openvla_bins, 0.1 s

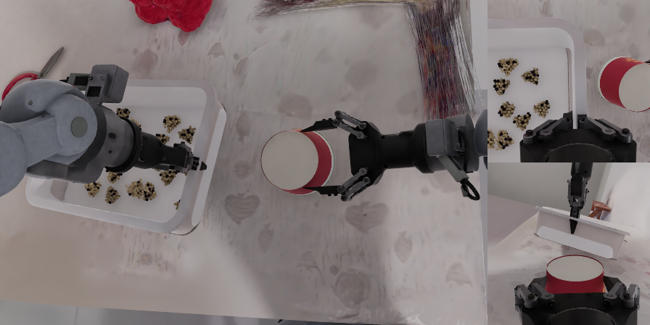R 94 -5 770, -83 8 55, -6 -100 6, 87. L -67 6 788, 51 16 85, 85 9 -52, 6. Camera 859, -23 -27 -94

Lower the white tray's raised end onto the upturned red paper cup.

126 129 129 124 126 130 239 123 125 123 127 132 127 0
